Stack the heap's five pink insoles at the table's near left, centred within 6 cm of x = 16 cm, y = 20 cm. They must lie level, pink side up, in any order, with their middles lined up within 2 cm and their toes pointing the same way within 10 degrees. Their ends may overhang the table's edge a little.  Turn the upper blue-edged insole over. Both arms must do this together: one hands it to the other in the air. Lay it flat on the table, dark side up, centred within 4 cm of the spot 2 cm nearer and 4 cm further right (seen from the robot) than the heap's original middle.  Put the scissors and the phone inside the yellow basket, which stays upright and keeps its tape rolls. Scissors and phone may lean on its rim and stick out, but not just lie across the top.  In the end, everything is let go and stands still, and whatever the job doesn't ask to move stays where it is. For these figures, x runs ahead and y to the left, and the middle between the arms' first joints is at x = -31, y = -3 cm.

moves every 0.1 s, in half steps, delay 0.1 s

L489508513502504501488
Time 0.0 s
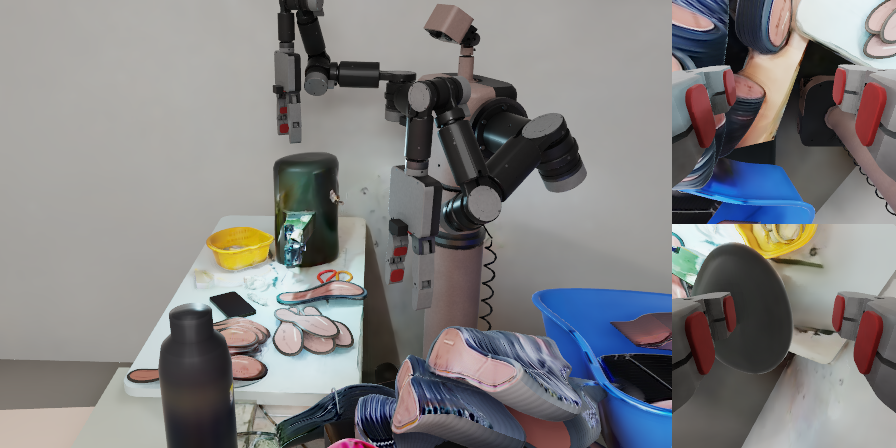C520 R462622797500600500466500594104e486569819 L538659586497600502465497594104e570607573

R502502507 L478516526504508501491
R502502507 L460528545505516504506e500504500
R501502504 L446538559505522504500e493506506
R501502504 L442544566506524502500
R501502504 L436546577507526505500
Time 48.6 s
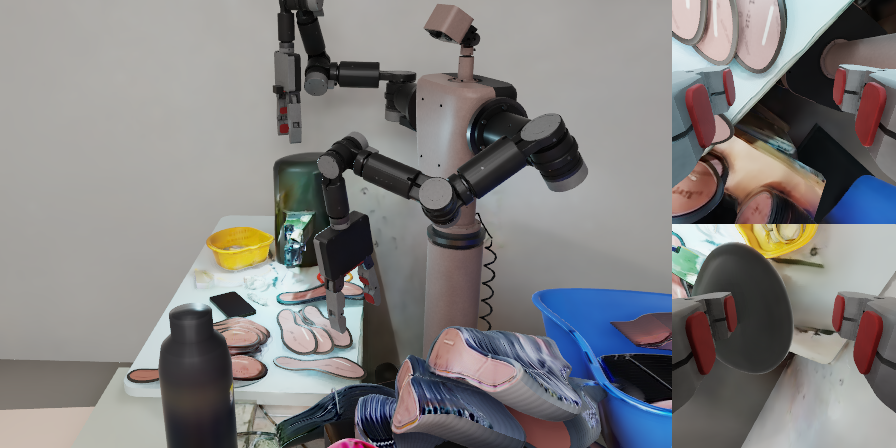C520 R463623797500600500466500594106e486569819 L513700637515597520572476565106e554611600

L502504501
hold
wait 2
L505514508501504504500
L513526517502508507500
L517530519502508507500
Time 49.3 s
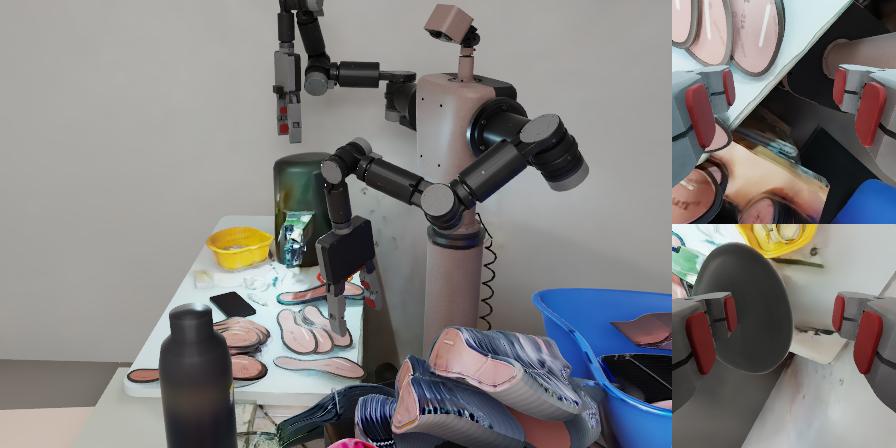C520 R463623797500600500466500594106e486569819 L514703639513597520575477563106e556616599

L517532519502508507500
L512530513501504504500
L506524507
L500518500
L492514497
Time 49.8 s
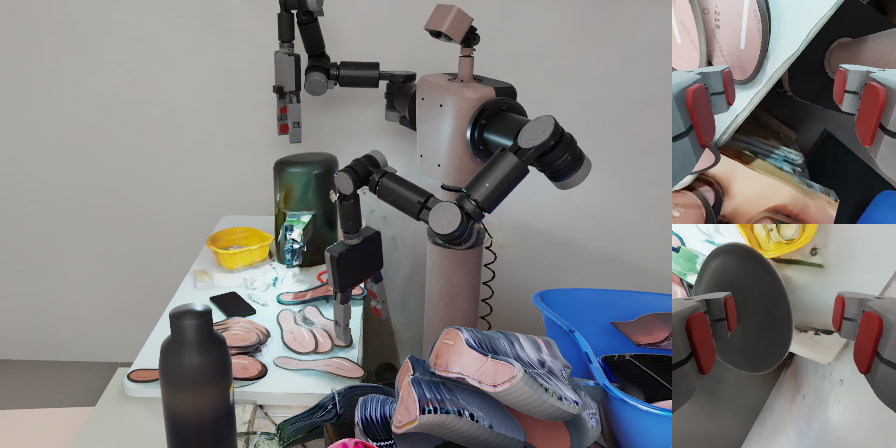C520 R463623797500600500466500594106e486569819 L516710642510597521577480560106e559623598

L483508494
L476502491
L471498492e484482520
L474500490e486480520
L478504496
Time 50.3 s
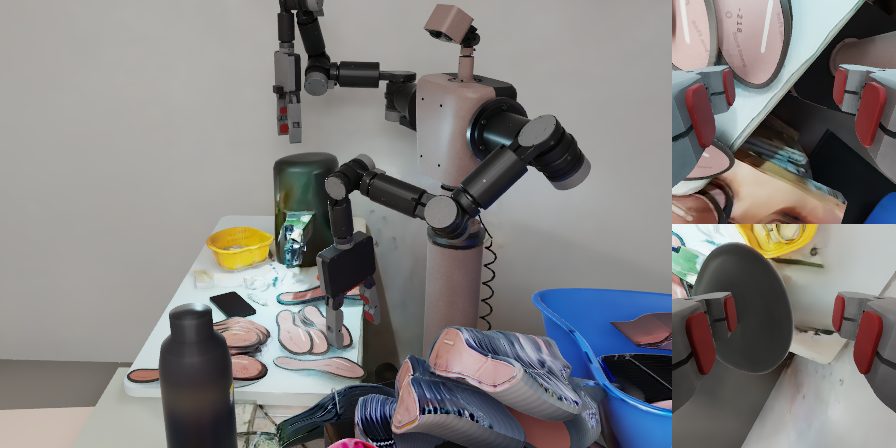C520 R463623797500600500466500594106e486569819 L510712639510597520577480560106e557620601

L481508495
L487502495
L491496497
L497472503
L502448507499502502500
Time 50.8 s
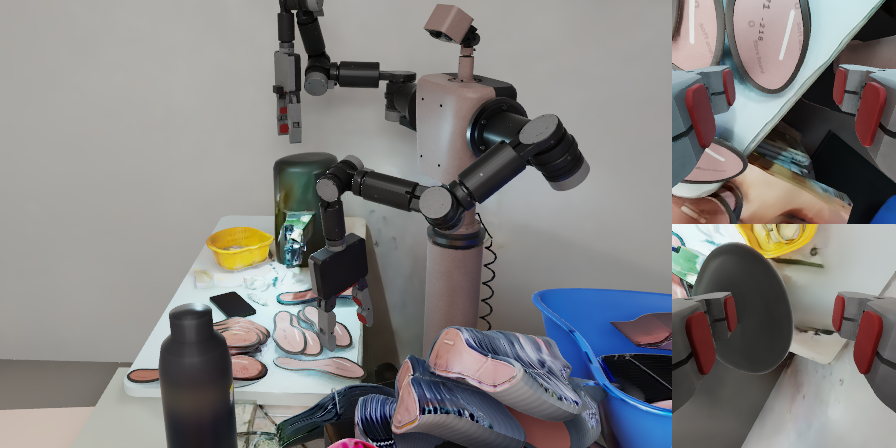C520 R463623797500600500466500594106e486569819 L507710638510597520577480561106e555616604

L477456522500504511480
L454470539500506517480
L442476549497508520500
L433476556498510523505
L450492544500508517500
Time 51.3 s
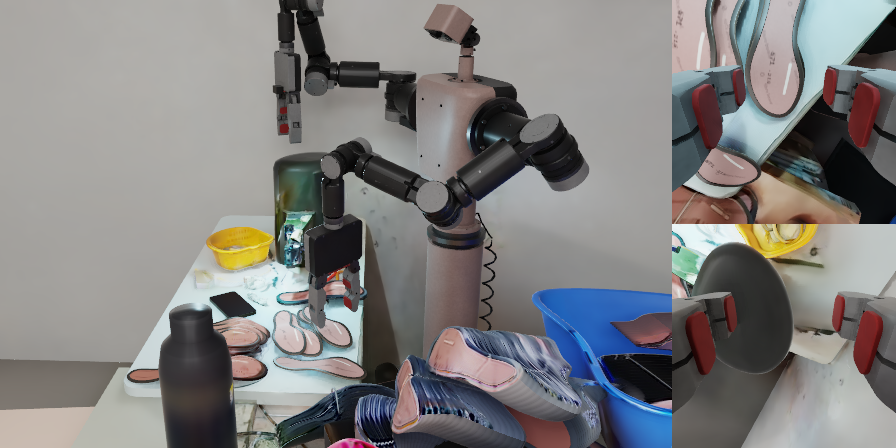C520 R463623797500600500466500594106e486569819 L495701649496598519583492556085e553615606

L466506528498504512500
L486522514498502506500
L498532506
L500520500
L503504499e504510508
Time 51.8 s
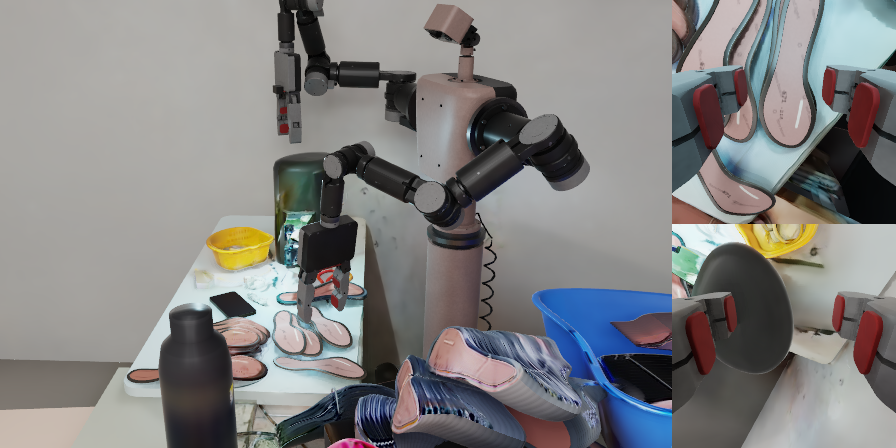C520 R463623797500600500466500594106e486569819 L491705653491598518584498554086e553616609

L500500500e502508505
hold
hold
hold
hold
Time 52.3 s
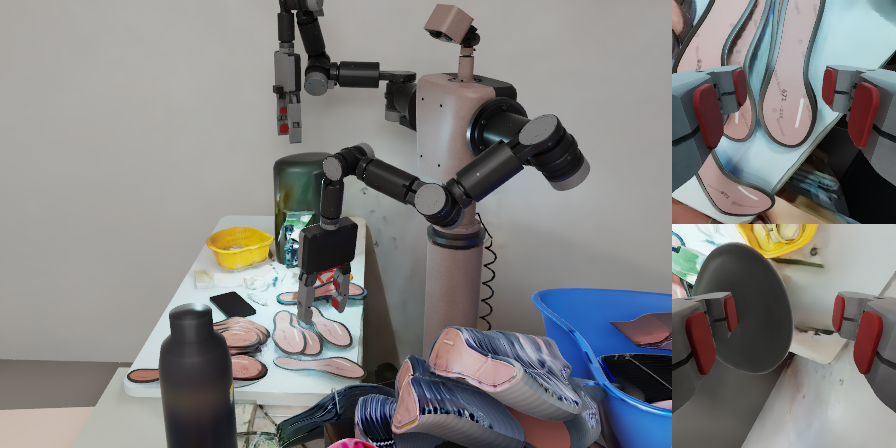C520 R463623797500600500466500594106e486569819 L491705652491598518584498554085e554617610

hold
hold
hold
hold
hold
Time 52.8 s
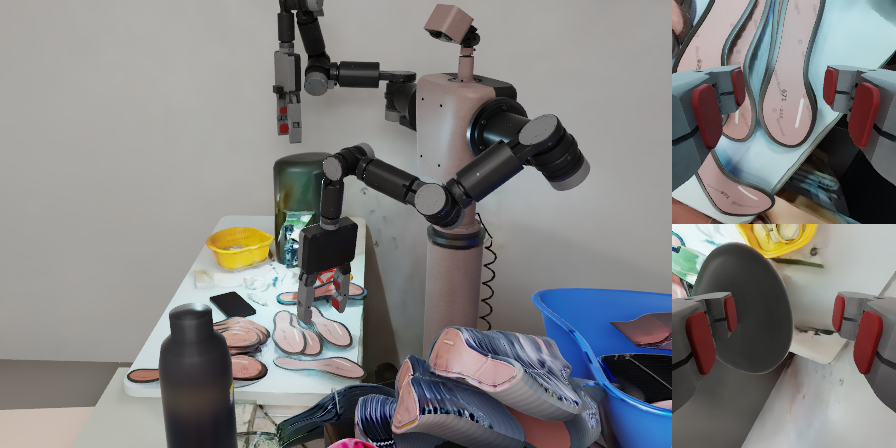C520 R463623797500600500466500594106e486569819 L491705652491598518584498554086e554617610

hold
L500500500500500500505
hold
hold
hold
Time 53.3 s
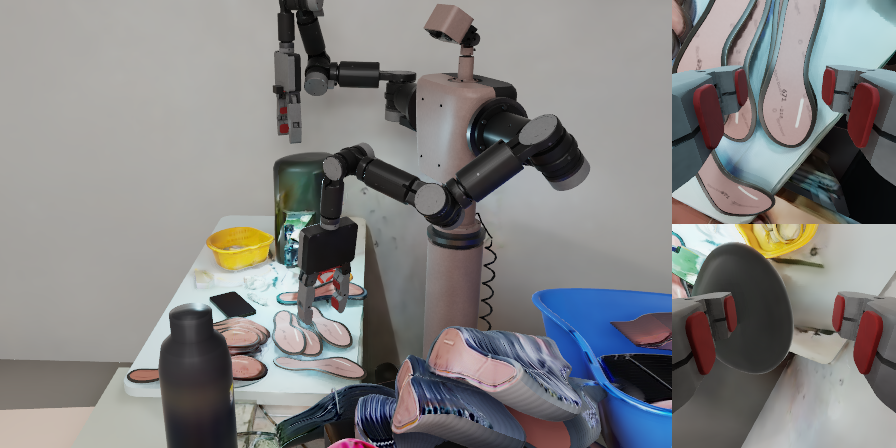C520 R463623797500600500466500594106e486569819 L491705652491598518584498554088e554617610

hold
hold
hold
hold
hold
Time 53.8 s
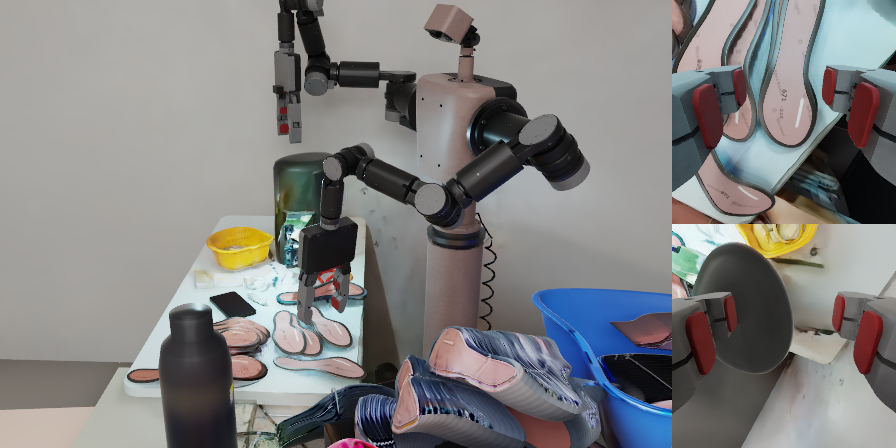C520 R463623797500600500466500594106e486569819 L491705652491598518584498554085e554617610

hold
hold
hold
hold
hold
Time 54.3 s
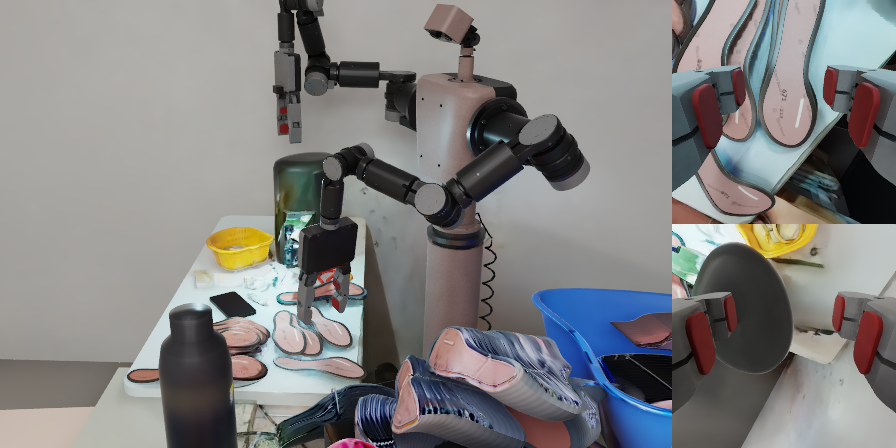C520 R463623797500600500466500594106e486569819 L491705652491598518584498554087e554617610

hold
hold
hold
hold
hold
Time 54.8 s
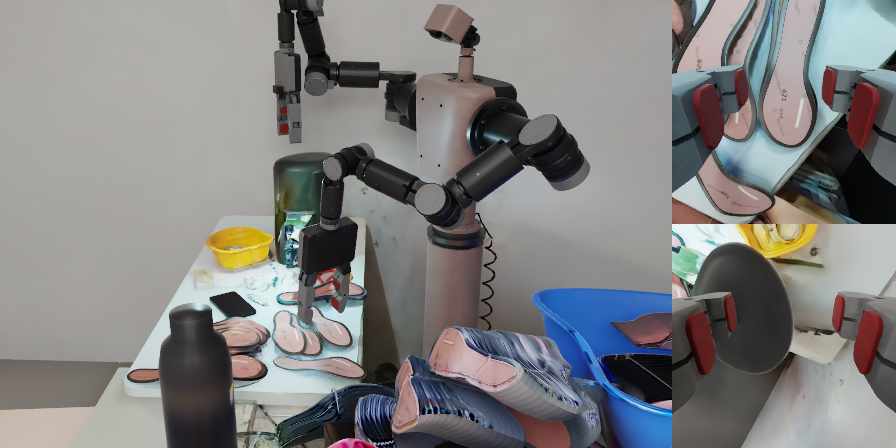C520 R463623797500600500466500594106e486569819 L491705652491598518584498554087e554617610

hold
hold
hold
hold
hold
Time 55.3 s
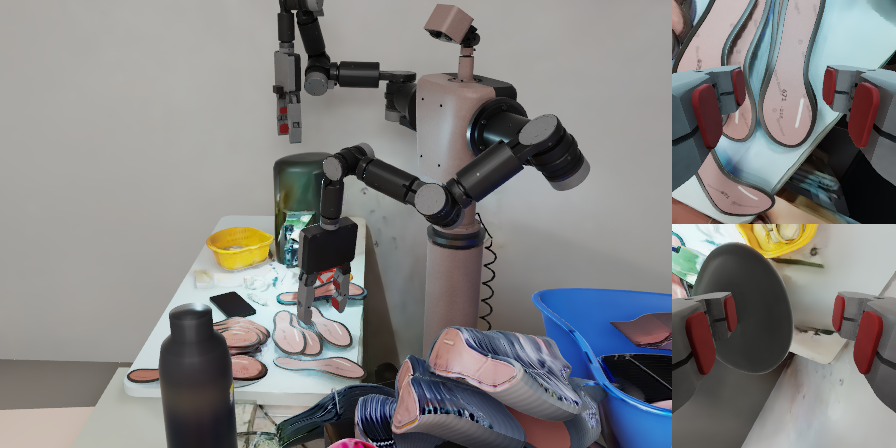C520 R463623797500600500466500594106e486569819 L491705652491598518584498554084e554617610

hold
hold
hold
hold
hold
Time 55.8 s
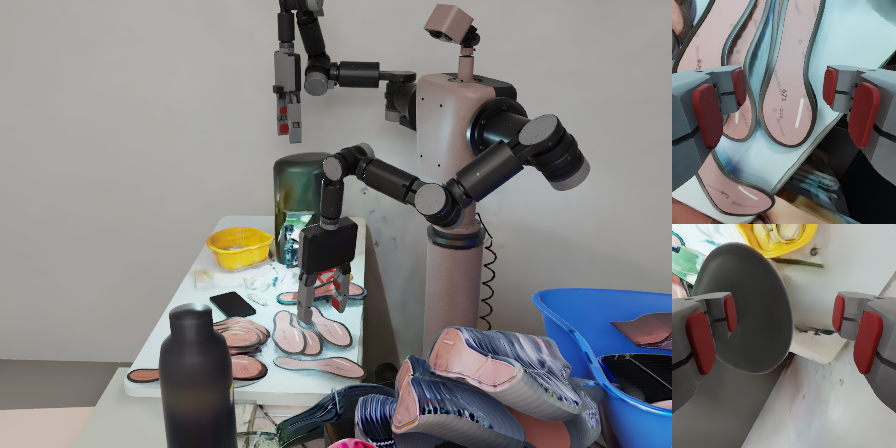C520 R463623797500600500466500594106e486569819 L491705652491598518584498554087e554617610

hold
hold
hold
hold
hold
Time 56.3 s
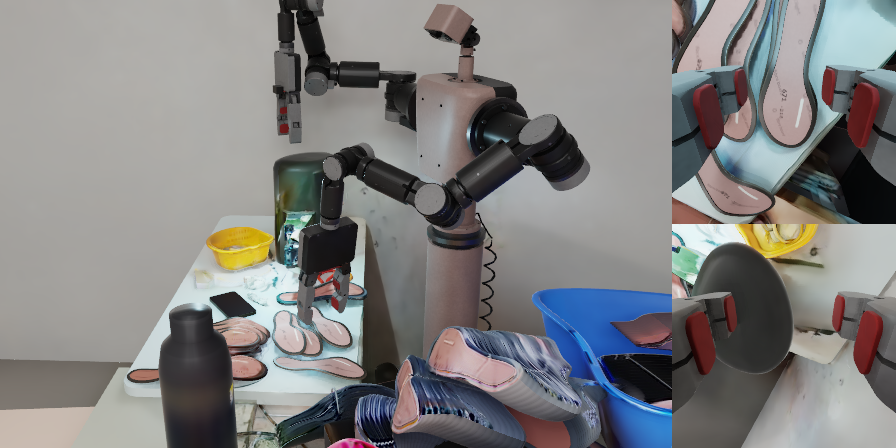C520 R463623797500600500466500594106e486569819 L491705652491598518584498554086e554617610

hold
hold
hold
hold
hold
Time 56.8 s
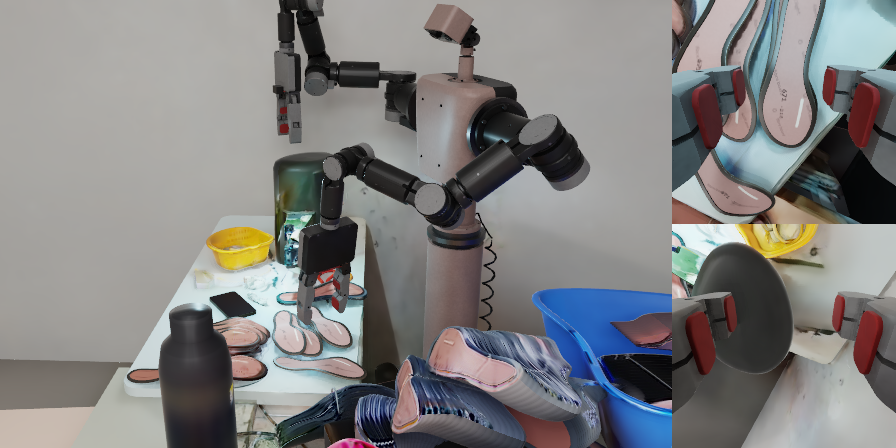C520 R463623797500600500466500594106e486569819 L491705652491598518584498554084e554617610

hold
hold
hold
hold
hold
